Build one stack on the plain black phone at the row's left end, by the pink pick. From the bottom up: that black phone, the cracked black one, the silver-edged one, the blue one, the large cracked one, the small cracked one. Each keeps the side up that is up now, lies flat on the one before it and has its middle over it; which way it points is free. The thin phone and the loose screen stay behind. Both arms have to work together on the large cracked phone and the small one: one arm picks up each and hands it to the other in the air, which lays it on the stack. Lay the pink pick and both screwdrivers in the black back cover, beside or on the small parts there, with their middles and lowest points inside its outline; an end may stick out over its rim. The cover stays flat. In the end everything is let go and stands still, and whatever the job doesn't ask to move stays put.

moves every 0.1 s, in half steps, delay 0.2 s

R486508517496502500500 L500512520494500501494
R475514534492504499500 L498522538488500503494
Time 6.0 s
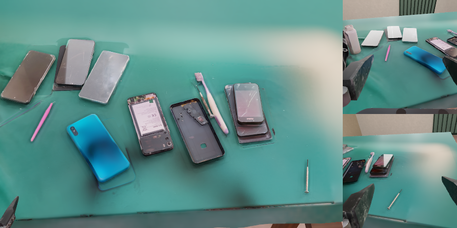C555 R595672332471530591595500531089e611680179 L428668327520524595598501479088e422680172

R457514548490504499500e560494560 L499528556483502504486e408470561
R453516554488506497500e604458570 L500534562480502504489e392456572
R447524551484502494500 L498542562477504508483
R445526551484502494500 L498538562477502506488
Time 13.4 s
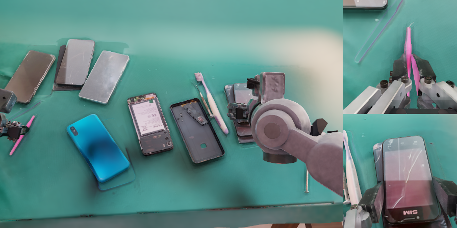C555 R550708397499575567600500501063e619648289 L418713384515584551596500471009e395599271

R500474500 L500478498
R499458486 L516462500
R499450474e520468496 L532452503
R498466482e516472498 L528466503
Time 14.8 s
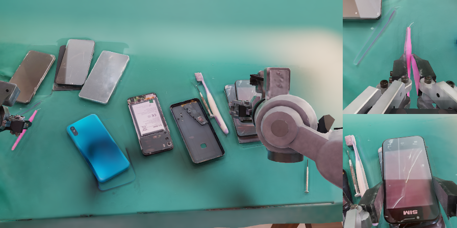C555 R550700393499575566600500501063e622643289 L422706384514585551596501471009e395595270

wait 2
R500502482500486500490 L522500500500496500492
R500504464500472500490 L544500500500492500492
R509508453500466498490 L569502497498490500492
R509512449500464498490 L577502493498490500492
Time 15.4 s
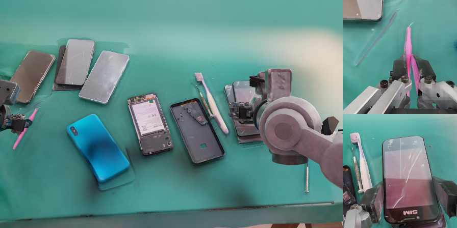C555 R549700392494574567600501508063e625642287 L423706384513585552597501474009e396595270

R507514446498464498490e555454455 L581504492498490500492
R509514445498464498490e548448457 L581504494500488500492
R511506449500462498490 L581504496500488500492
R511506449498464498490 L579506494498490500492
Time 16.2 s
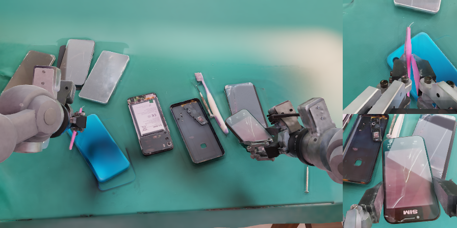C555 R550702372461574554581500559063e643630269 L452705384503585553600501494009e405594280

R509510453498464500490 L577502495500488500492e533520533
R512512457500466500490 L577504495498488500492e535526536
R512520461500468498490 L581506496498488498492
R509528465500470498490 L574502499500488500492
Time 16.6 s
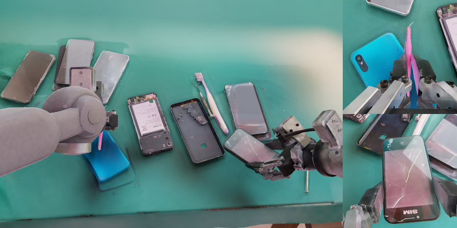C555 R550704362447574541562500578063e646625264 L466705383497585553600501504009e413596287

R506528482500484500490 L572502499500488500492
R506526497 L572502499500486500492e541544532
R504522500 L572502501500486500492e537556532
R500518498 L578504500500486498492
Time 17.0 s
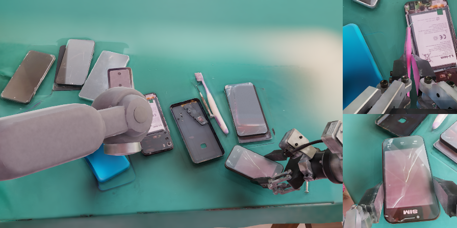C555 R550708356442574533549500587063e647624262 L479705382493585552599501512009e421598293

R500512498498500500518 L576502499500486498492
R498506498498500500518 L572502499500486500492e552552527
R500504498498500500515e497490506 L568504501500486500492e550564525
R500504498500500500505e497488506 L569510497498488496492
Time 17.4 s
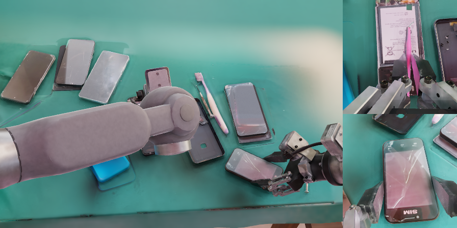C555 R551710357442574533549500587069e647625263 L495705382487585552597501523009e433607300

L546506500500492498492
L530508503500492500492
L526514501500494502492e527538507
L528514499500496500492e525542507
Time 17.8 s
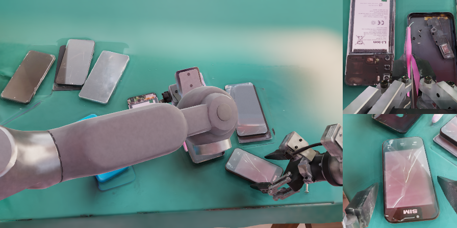C555 R551711357442574533549500587079e647624263 L506705382484585551596500529009e441614303

L524516496498494498492
L514510499
L508512501
L500516500
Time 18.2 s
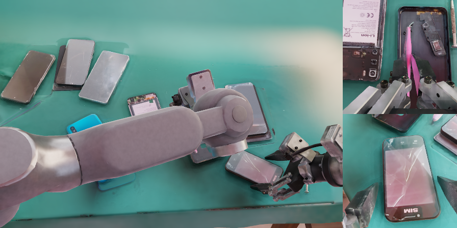C555 R551711356442574533549500587079e647623263 L512708382482585550594500533009e446620305

L500518500
L500516500
Re497488506 L500514500
Re497488508 L500514500e502518500
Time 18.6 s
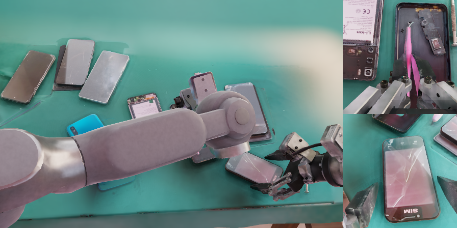C555 R551711356442574533549500587079e647623263 L512710382482585550594500534009e447621305

L500512500500500500514e502516500
L500508496498500500508
L498502500498500500506
hold
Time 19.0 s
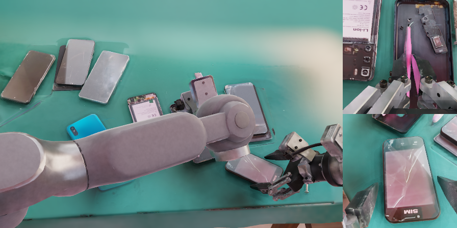C555 R551711357442574533549500587079e647622264 L512712382482585550594500534010e447623305

hold
hold
hold
hold
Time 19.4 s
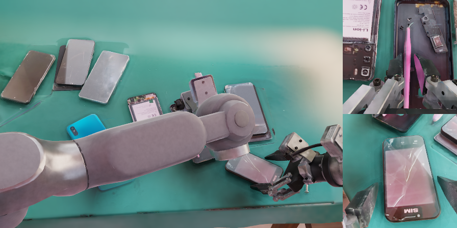C555 R551711356442574533549500587079e647622264 L512712382482585550594500534017e447623305

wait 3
R498478502 L500478500
R498456504498502500500 L498456502
R485452529498514498487 L478450518504506500508
R473462554496524496487 L459462530506510501508
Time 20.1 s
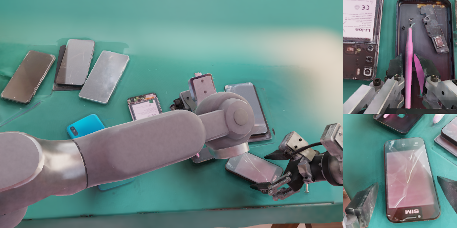C555 R551710356442575532549500587079e647621264 L512711381482585549594501534017e447623305

R458478558496526496478 L442478535506510501514
R458486564496526496485 L444488535506510501510
R460496562494526495478 L442494535506510503514
R460500562494526495485e447490569 L440496536506512503510
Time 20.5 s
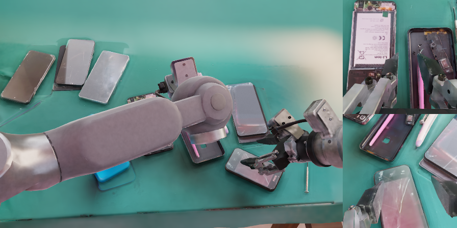C555 R546703366450577540564502577061e642620271 L503703388485584553596499528028e439619303

R460502562494526495478e443484569 L440496536506512501514e452512481
R464500565497526494485 L440498536506510501509e454516481
R464498565497528494478 L447502533504510500514
R462498565495528493485 L444498535504510500510
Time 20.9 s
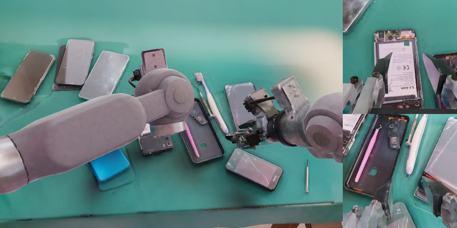C555 R538703378461580545578503563037e632620284 L490702396488581558598500521043e429618300

R458502562494526495484e419480564 L436498538506508501514
R460502564496526496490e414472560 L434496540506508501509
R467498569497526492494 L438498538506510503514
R465496569497528494500 L436496540506510503510e472508483
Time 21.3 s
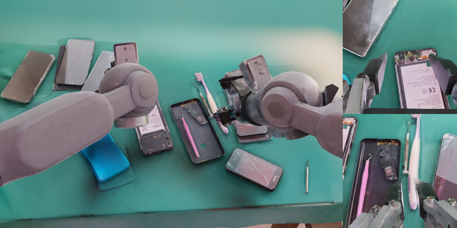C555 R530703390473583548589502546016e618619296 L480702403493579561599499513058e422619296

R476498542498516498500 L436496538506510501514e473508483
R488500515e473472511 L436498538504508498510
R506504503e490462503 L436498538504508500514
R510498505 L434498540506508503510
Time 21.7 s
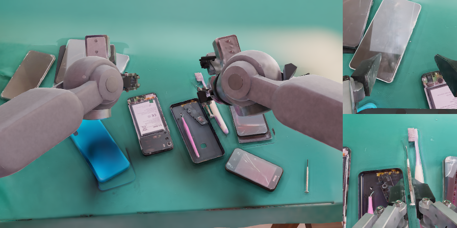C555 R525702400483585550594500533013e604617304 L469701410497576565600499506071e417620293

R504496504 L434496540506508503510
Re490474501 L434496540506510501506
Re488466503 L438496538506508501500
R506498503 L441498530504504502500
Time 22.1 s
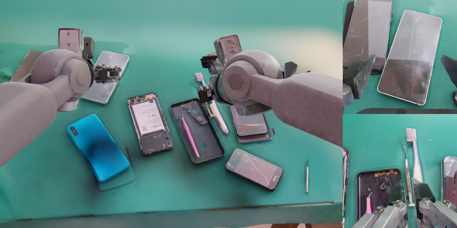C555 R525703400482585550595501532013e602612305 L456701419503574567600499497086e414620291

L457498524502504502500
L475498514
Re486466501 L481498512502504500500
Re482462502 L487498513
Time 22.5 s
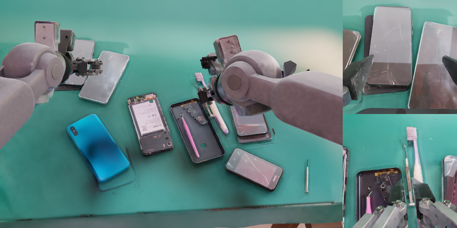C555 R525703400483585550595500533013e601609305 L446701424505572569600500493088e413620291

R504498502 L481500514502502502500e509486507
L487500511e509484507
L489498509502504502500
Re484472500 L487494511
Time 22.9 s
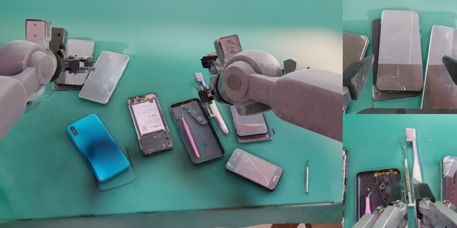C555 R525702400483585550595500532013e599605305 L443701426506572569600500491088e414619291

Re482468500 L487496511
R506496505 L489498511502502500500
R502500502 L497500506
hold
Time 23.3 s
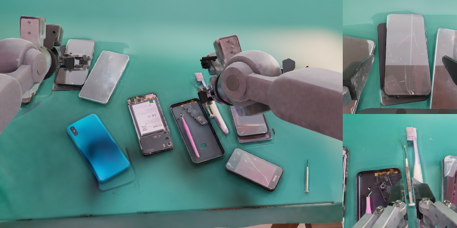C555 R525703400483585550595500533013e598602305 L440700428507571570599500490088e414618292

hold
hold
hold
hold
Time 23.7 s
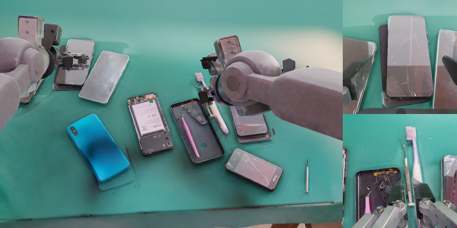C555 R525703400483585550595500533013e597602305 L440700429508571570599500489088e415618292

hold
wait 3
R494510518
R488520537
R490532543 L504520518500498500500
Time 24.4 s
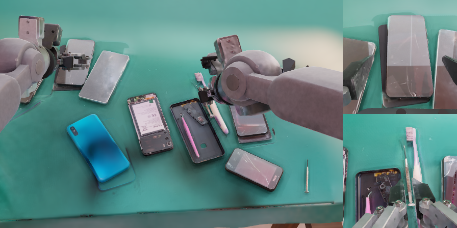C555 R525703400483585550595500532013e597602305 L440700429508571570599500489088e415618292

R492540539 L509540535500496500500
R498540522 L505550535
R501536506 L489544527500494502500
R502528498e486502503 L482530516500494502500
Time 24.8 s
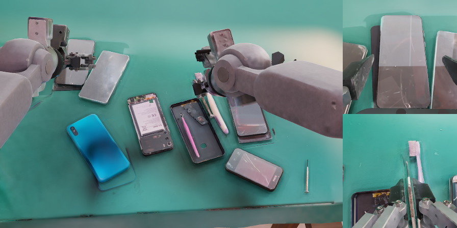C555 R522706409482584550595500533013e590606308 L443704432508571570599500489088e420621295

R502520498e488498503 L489522509
R504512498 L489512505
R502510498 L492508503
R502510498498500500488 L494502503502498500474
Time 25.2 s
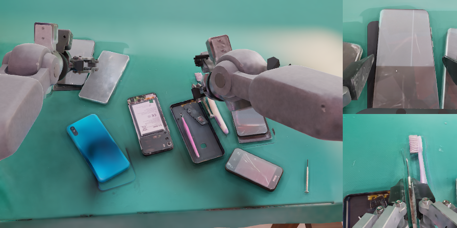C555 R522711409482585550595500532012e587608309 L442712435506571570600500491088e427627298

R502510498498500500488 L496500502502498500474
R502508496498500500493 L496500500500500500479
R503508494 L498500498498500500490
R501508494 L496500500498500500489
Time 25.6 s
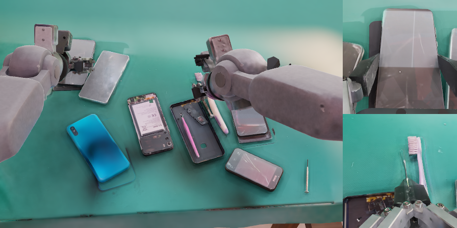C555 R522712410482585550595500532004e587608309 L442712436505570571600501492073e427628298

R501508494 L496500500500498500489
R502494496 L496488500
R502480496 L500476500
R498464482 L486460495
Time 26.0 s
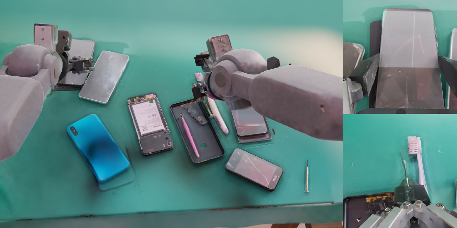C555 R523712410482585550595500532004e587607309 L441712436505571571600501492073e427627298

R495450473 L475446493
R492462483 L478460498
R494478497 L496480504
R498490504 L508494503
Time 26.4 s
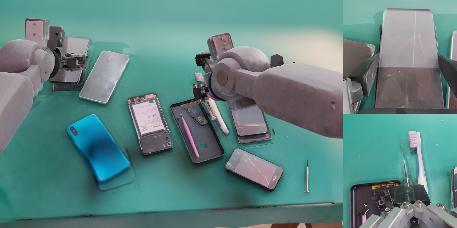C555 R523707406483586549595500532004e590604308 L438706434505571570600501493073e423624297

R500492504 L506494503
R500492504 L506494503
R498492504e496490500 L504494502
R498494504e494490499 L504494502
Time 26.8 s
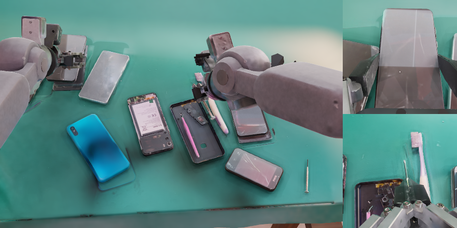C555 R522706405483586549595501533004e590603307 L437706434505571570600501493073e422623296

R500496502 L502494502
L502496502
hold
hold
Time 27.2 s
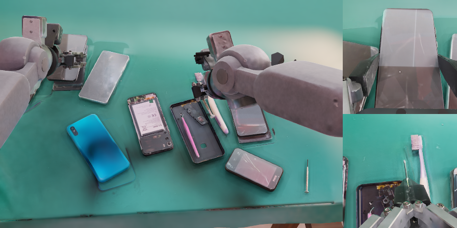C555 R522705405483585549595501532004e590602307 L438705434505571570600500492073e422623296

hold
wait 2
R496500480 L480498494500486500490
R494500459 L461498486500470500490
R492500441 L454498477500464500490
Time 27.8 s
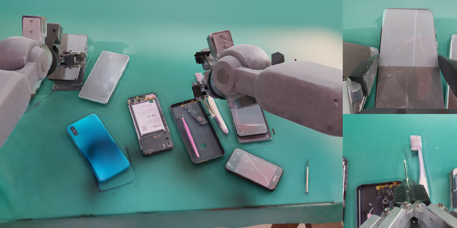C555 R522705405483585550595501532004e590601307 L437705434504571571600501494073e421623296

R492498435 L456498476500462500490
R489502431500498500497 L458502476498462498490
R489504429 L458504476498462498490
R490514437 L452504477500462500490
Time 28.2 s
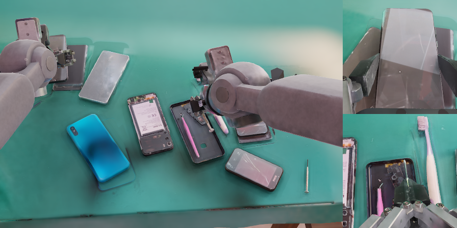C555 R521705394483585550595500532004e594599305 L427703430484570569598501521073e419623294

R493520451 L456506478500464500490
R497516472 L477508486498478500490
R501516486e510516501 L481512490498482500490
R502516496e508520501 L471512489500478500490
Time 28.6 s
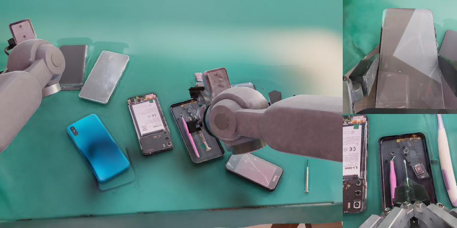C555 R519707384482585550594500533004e598598304 L419704426468570563589500545073e419625295

R500516496 L471514487500478500490
R500512498 L477512490500484500490
R502508500 L486514495500492500490
R502508500 L492518497
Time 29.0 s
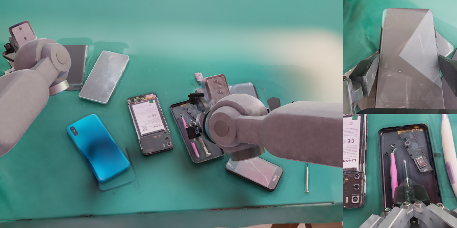C555 R519710383482585550594500533004e598600304 L414705424460571558582500557073e422627296

R502508500 L496520498
R500508500 L496518498
R502506500500498500514 L494516497
R502504500500498500512 L496514498e504518500
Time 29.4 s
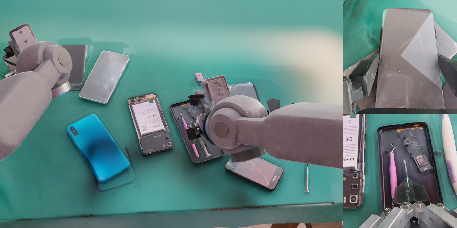C555 R519711383482585550594500533004e598601304 L414708424458571557581500559073e423628296

R504504500500500500510 L496510498498498502516e504516500
R504504500 L500510496498498500516
R502504498 L498506498500500500514
L496506496498500500505
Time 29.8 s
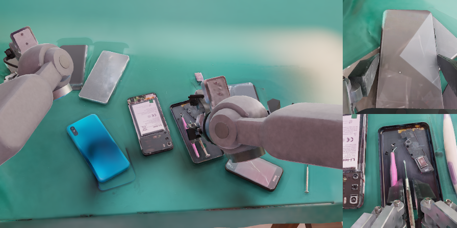C555 R519711383482585550594500534015e598601304 L413709424458570557580500559074e424630296

L496508496
L496508496
L498506496
L500504498
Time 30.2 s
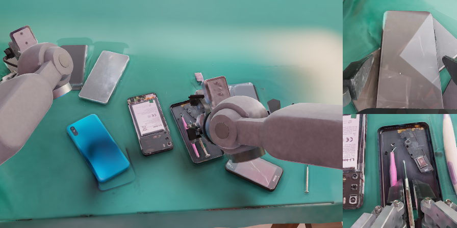C555 R519711383482585550594501533015e599601304 L413709424458570557580500560088e424630296

hold
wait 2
R502480500 L500480500
R504460498 L502460500
R521452488498506500500 L524452498500516500500
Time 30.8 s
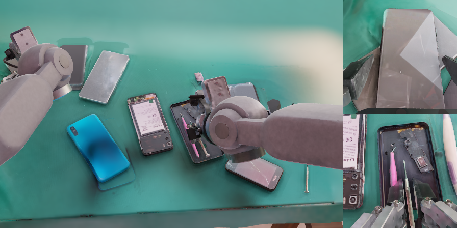C555 R519711383482585550594500533015e599601304 L413709424458571556580501560088e423630296

R534452481500512500500 L549460495498532500500
R545466472498514500500 L565478490498538500500
R547476470498514502500e553502475 L573488491498538500500
R553484471500514502500e557510473 L574496487496540500500
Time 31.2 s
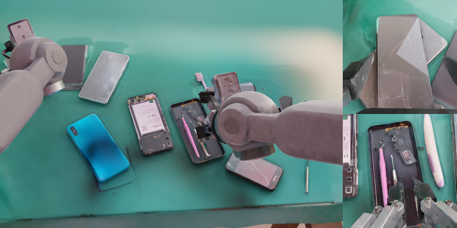C555 R525705379486586549596500527015e604597301 L418702423466572561588501548088e418626294

R551490467498516504500 L570496487496538500500e473494483
R550494463496514502500 L565496488496536500500e479494486
R551490469498514500500 L571498489496538498500
R553490469500516500500e549514471 L567498489498538500500
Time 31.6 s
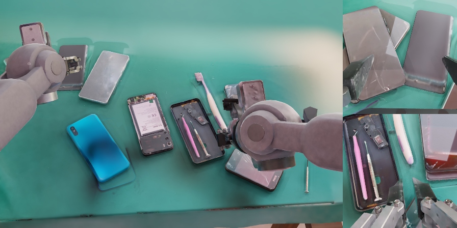C555 R537704372491587548599501517015e614598296 L432702421483573566597502523088e412623290

R553492467498516502500e551520467 L561496488498536500500
R549494467498514504500 L566500486496536500500
R551492469498514502500 L563498488496536500500
R551492467498514502500 L561498488498536502500
